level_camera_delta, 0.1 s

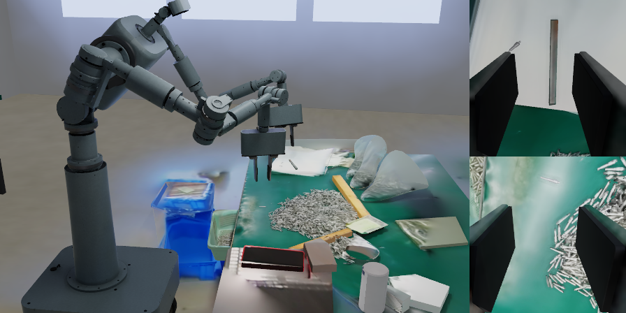R 100 688 1674, 0 100 0, 99 0 15, 40. L 240 723 2145, 11 96 -24, 98 -7 17, 36. Camera 821, 0 34 94, 100 0 0

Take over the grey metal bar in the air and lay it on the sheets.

done
